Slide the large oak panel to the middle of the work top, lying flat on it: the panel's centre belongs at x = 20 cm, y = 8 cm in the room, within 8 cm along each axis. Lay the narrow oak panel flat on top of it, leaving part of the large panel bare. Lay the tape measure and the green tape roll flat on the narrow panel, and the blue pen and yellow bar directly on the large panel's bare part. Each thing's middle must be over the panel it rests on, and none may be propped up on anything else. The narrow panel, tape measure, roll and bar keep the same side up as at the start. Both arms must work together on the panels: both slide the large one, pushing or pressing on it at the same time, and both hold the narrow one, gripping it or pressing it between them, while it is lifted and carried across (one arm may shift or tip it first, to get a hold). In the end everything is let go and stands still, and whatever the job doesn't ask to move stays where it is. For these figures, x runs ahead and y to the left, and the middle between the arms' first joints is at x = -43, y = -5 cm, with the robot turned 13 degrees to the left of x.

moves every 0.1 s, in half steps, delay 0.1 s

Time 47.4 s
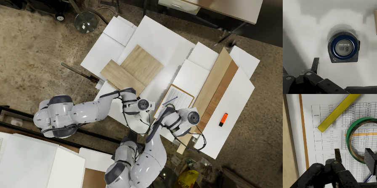C587 R570772228499600500414500550040e485661156 L506805245500600500440500580088e403682231

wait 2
R498506500 L499512504500502500500
R498514500 L501524504500506500500
R496534501 L505544505500510500500
R496546501 L507554504500512500500
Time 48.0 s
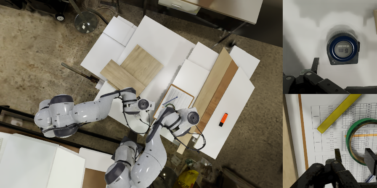C587 R570774228499600500413499550040e486661156 L506809245500600500443500582088e404683232

R496552501 L507558504500510500500
R498548502 L507558504500510498500
R498540502 L505550503500506498500
R500536502 L504546501
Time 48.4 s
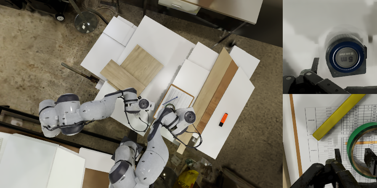C587 R568784228499600500413499550040e491662157 L506821246500600500449500586088e409688233

R502528500 L504534501
R502522500 L504528501
R500512500500500498461 L504514501500500500460
R500502500500500498461 L502504502500500500460
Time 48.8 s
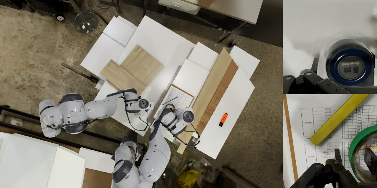C587 R568789228499600500413499550038e494663158 L507828246500600500449500586086e412692234

R500498500500500498464 L502496502500500500460
R500498498500500500474 L500498500500500500460
R500500498500500500484 L500498500500500500460
R500500498500500500493 L500498500500500500460
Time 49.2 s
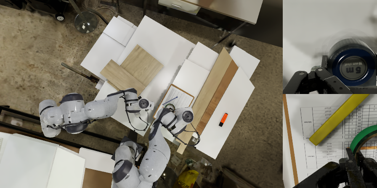C587 R569789228500600500413500550008e494663158 L507828246500600500449500586067e412693234

R500492498500500500493 L500490500500500500460
R500486498500500500493 L500484500
R498466500 L500464500
R498450502 L498450500
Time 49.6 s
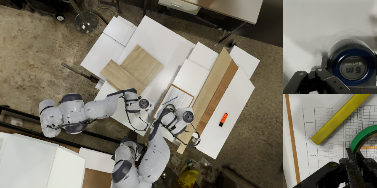C587 R569787228500600500413500550007e492663158 L507826246500600500449500586067e411691234

R498442502 L498442500
R498444500 L497446497
R498464500 L497464497
R500476500 L497478497
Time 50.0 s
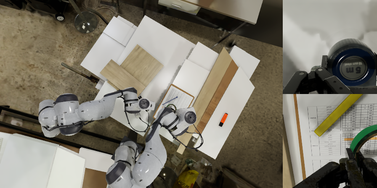C587 R569777228500600500413500550007e487661157 L507815246500600500449500586067e408687233

R500492502 L498492500
hold
hold
hold
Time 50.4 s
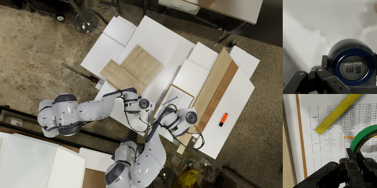C587 R569775228500600500413500550007e485661156 L507813246500600500449500586067e406686233

hold
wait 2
R488492508 L490490510
R476482515 L479480520500498500490
R455484527 L465468535500494500490
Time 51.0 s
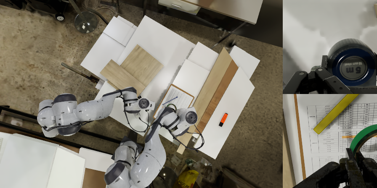C587 R567774229500600500413500549007e485661156 L506812247500600500449500586067e405684233

R443492532 L460462540500492500490
R441510536 L458462542500492500490
R445514535 L458464542500494500490
R447520535 L455470543500494500490
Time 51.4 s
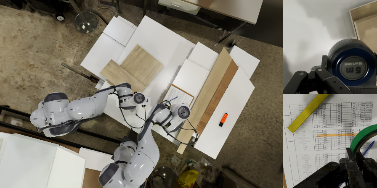C587 R556773236499600500413500549007e480661156 L498805256500600500444500583067e398678235

R445522535 L455472545500492500490
R445526535 L454478547500492500490
R447528533 L454482547500494500490
R449530536 L452492549500494500490
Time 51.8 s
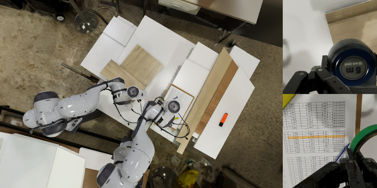C587 R544777243499600500413500549007e479661157 L489799265500600500440500580067e391673236

R451530534 L452496551500494498490
R451530534 L452502549500492498490
R451532534 L452506549500492498490
R449532536 L454510549500494500490
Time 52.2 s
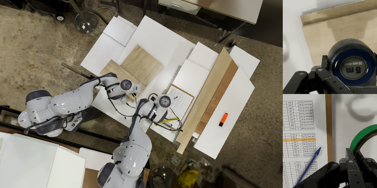C587 R533783250499600500413499549007e481661160 L478799276500600500436500576067e385670237

R449532536 L456512549500494500490
R451530536 L454512549500492500490
R451530534 L454512549502492498490
R451530536 L454512549502494498490
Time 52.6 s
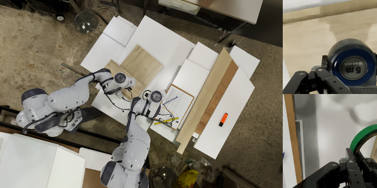C587 R522790257499600500413500549007e485663163 L468801286499600500431500573067e383669239

R449530536 L454512549500494498490
R451528536 L454512549500494500490
R451530536 L454512551500494500490
R448530538 L456512549500492500490
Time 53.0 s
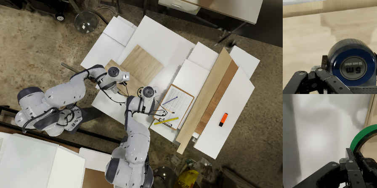C587 R511796264499600500413500550007e490665168 L458804297500600500428500569067e380669242

R448530538 L456514549500492498490
R451528536 L454516551500494498490
R453530536 L456516551500494500490
R451534536 L456518551500492500490
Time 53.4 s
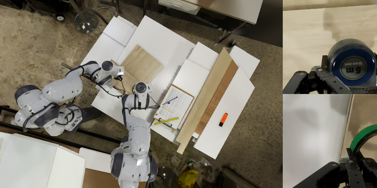C587 R500802271499600500413500550007e495668175 L448806307500600500424500565067e379669245

R453534536 L458518550502492500490
R460542532 L463530545
R467548527 L466538540
R484548517 L485544523
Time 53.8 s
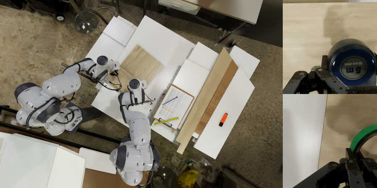C587 R491810277500600499413500550007e498673183 L439811316500600500422500562067e379671248

R496538509 L498540510
R503522503 L508526500
R500516502 L506518501
R499506504502500500527 L501506504500500500522
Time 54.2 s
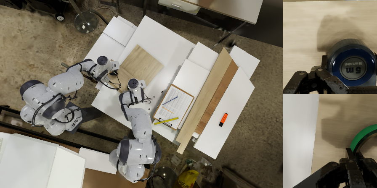C587 R490816279500600499413500550007e500677188 L438818317500600500422500562067e382674252

R501502504502500500527 L501502504500500500522
R500498502500500500526 L503500505500500500522
R500500500500500500516 L502502502500500500514
R500486502500500500506 L500490500
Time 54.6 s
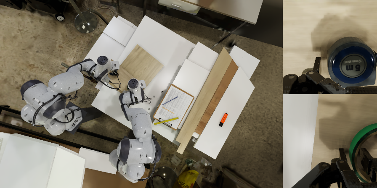C587 R490817279500600499413500550031e500677188 L438818318500600500422500562086e382674252

R500474502 L500478500
R498444500 L500446500
R499426496 L498426500
R499436496 L496436499
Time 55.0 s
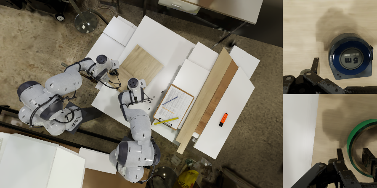C587 R490810280500600500413500550034e498675186 L439811318500600500422500562088e380672250

R499460496 L496462499
R498490498 L498492502
hold
hold
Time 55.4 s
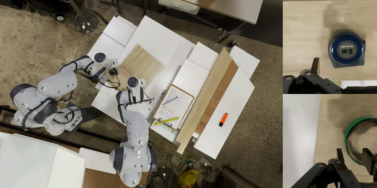C587 R490803279500600500413500550034e495671181 L438804318500600500422500562088e375669247

hold
hold
hold
hold
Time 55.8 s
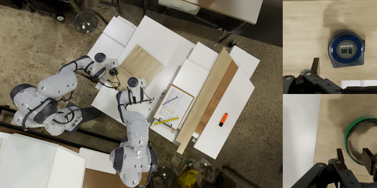C587 R490803279500600500413500550034e495671181 L438804318500600500422500562088e375669247

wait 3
R509490490500504500500 L494496499
R519482480500508500500 L490492498
R532468466500512498500 L479484495500498500500
R536464459500514500500 L470480495
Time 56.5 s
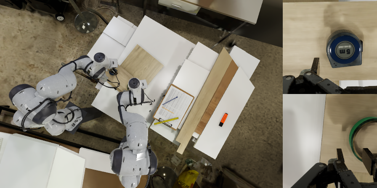C587 R492800276500600500416500553034e493669178 L437803318500600500421500562088e374668246

R539462455500516500500 L464476494500498500500
R540462458500516500500 L466476494500496498500
R538464459500514500500 L466476494
R538462459500514500500 L466478494
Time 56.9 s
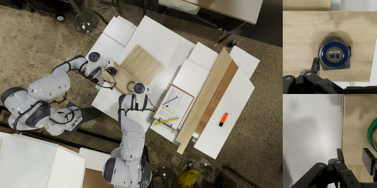C587 R501792268500600500422500563034e486664168 L430798317500600500420500560088e368665242

R540464458500514500500 L464478494500498500500
R540464458500514500500 L466476494
R541468456502514502500 L466476494500496500500
R543470456502516500500 L466476494
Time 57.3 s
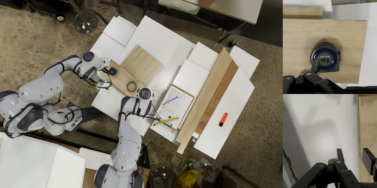C587 R509785259500600500430500571034e477661160 L423793316500600500419500558088e361663238

R543474454500516500500 L466478494500498500500
R543478454500514500500 L464478494500498500500
R546482453500514502500 L466476494500496500500
R548486451500514500500 L466476494
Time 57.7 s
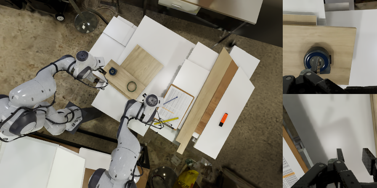C587 R519780249500600500439500579034e471661154 L417788315500600500418500557088e355661234

R546492453500514500500 L466476494
R546494453500516500500 L464478494500498500500
R548498451500516500500 L464476496500496500500
R548498451500514500500 L466476494
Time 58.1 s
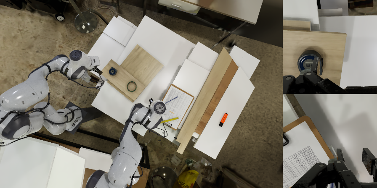C587 R529778239500600500448500586034e468660151 L410783314500600500416500555088e349660229

R548500451500514500500 L468476495500498500500
R548500451500514500500 L466478494500496500500
R549498454500514500500 L464478496
R550498452500514498500 L466476494
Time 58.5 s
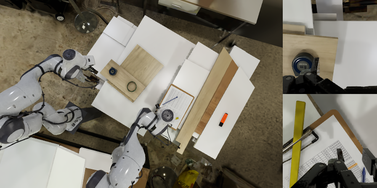C587 R539778229499600500458500591034e467660149 L403778314500600500415500553088e343660224

R550498452500514498500 L468476495500498500500
R545500455500514500500 L468478495
R529500472500508500500 L478488497
R524500477500506500500 L484490496500498500500
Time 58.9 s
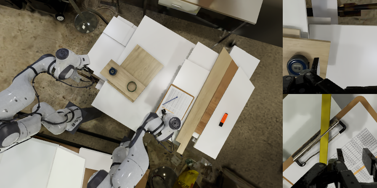C587 R548778219500600500468500595034e467660148 L397773313500600500414500551088e338660220

R521500480500508500500 L486492497
R528500476500508498500 L484488498
R523500481498506498500 L486490497
R513500489 L492496498
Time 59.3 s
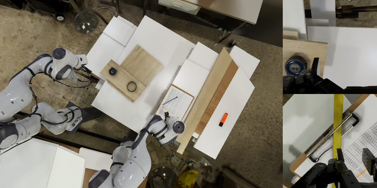C587 R552778215500600500473500596034e468660148 L394771312500600499414500550088e336661217

R512500491 L494498499
R512500491500502500500 L496498501
R515500489500504500500 L494496501
R512500491 L494498499502498500500
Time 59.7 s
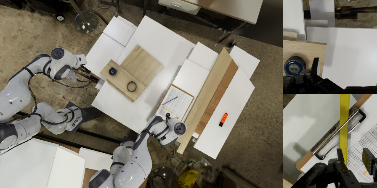C587 R554778213500600500475500597034e468660148 L393770312500600499414500550088e335661216

R512500492500504500500 L494498499
R512500492 L496498499
R509502496
R504502501
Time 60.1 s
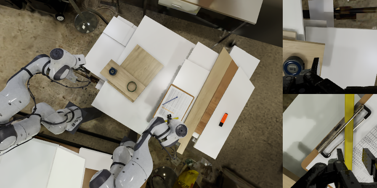C587 R556778211500600500477500597034e469660148 L392770312500600500413500549088e334661216

R503500503
R503500503
hold
hold
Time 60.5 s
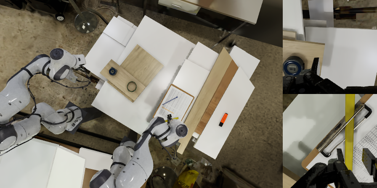C587 R556778211500600500477500597034e469660148 L392769312500600500413499549088e334661215

hold
hold
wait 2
R503504503
R507508504
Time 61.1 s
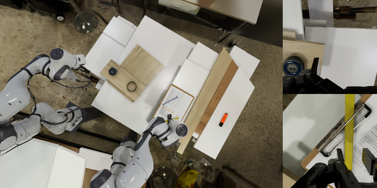C587 R557778211500600500477500597034e470660148 L392769312500600500413499549088e334661215

R511510505
R511510505
R509506504
R509506504
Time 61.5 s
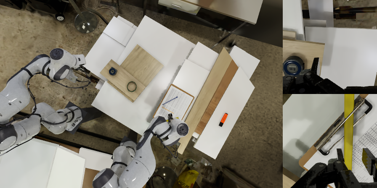C587 R558780212500600500477500597034e473660149 L392769312500600500413499549088e334661215

R511508505
R512508503
R512510503
R509508504
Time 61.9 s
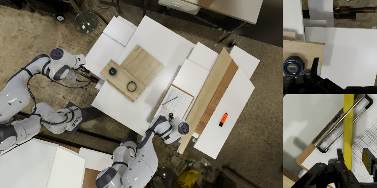C587 R560782213500600500477500597034e476660150 L392769312500600500413500549088e334661215

R509508504
R509508504
R509508504
R509508504
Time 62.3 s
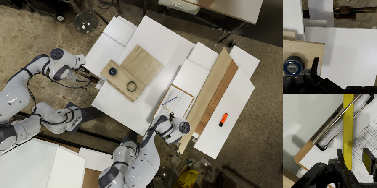C587 R562784214500600500477500597034e478660151 L392769312500600500413500549088e334661215

R509508504500498500500
R508510502
R506510501
R506512501
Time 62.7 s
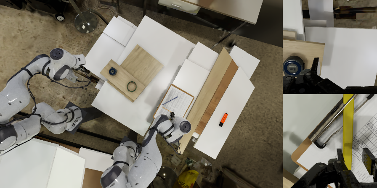C587 R563785214500600500476500597034e481660152 L392769312500600500413500549088e334661215

R503512503
R502512500
R502512500
R500512500
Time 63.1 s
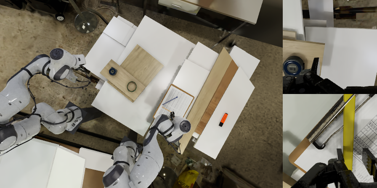C587 R564788215500600500476500597034e483661153 L392769312500600500413500549088e334661215

R500512500
R500510500
R500508498
R500508498
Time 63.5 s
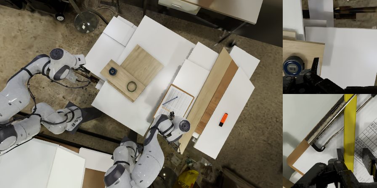C587 R564790215500600500476500597034e484661154 L392769312500600500413500549088e334661215

R500508500
R500500500
hold
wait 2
R500498500500500500467
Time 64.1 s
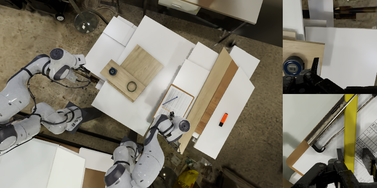C587 R564791215500600500476500597034e485661154 L392769312500600500413500549088e334661215

R500496500500500500467
R500496500500500500470
R498498500500500500480
R498498500500500500486
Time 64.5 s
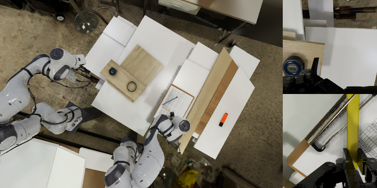C587 R564790215500600500476500597015e485661154 L392769312500600500413500549088e334661215

R498498498500500500486
R498492498500500500486
R498486500
R500472500
R500460502
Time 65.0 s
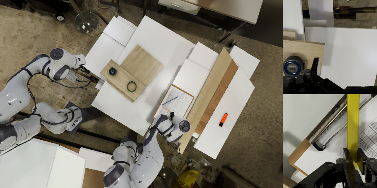C587 R564788215500600500476500597015e483661153 L392769312500600500413500549088e334661215

R500454502
R498454500
R498470500
R500480500
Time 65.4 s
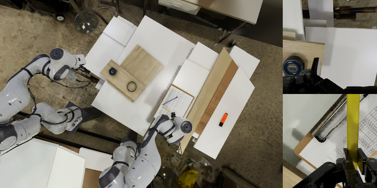C587 R564780215500600500476500597015e478660152 L392769312500600500413500549088e334661215

R500494500
hold
hold
hold
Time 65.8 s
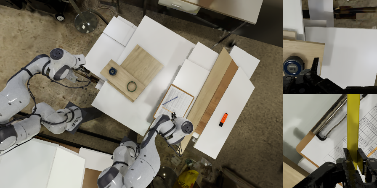C587 R564778215500600500476500597015e477660151 L392769312500600500413500549088e334661215

hold
hold
hold
R497492514500498500490
R492482527500496500490
